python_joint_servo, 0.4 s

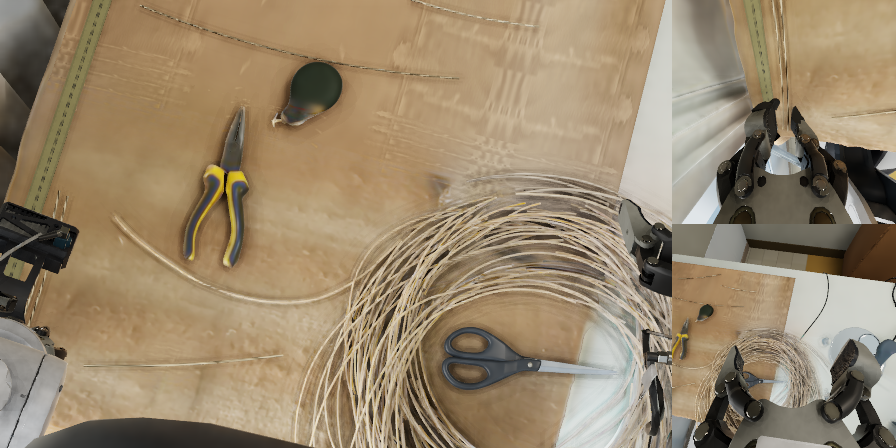R joints -89 -79 92 -127 -76 -4 65, 454 -236 232, 79 14 -59, 18 -98 1, 121. L joints 92 -40 -51 -119 66 45 -70, 241 307 30, 24 25 -94, -6 -96 -27, 14. Camera 187 -11 1060, 22 6 -97, 25 -97 0
right.servo_j([-1.551, -1.374, 1.602, -2.211, -1.330, -0.064, 1.131])
right.gripper.move(0.121)
left.servo_j([1.607, -0.695, -0.898, -2.070, 1.152, 0.789, -1.230])
left.gripper.move(0.014)

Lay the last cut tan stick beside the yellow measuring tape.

left.servo_j([1.547, -0.744, -0.814, -2.135, 1.264, 0.666, -1.312])
left.gripper.move(0.015)
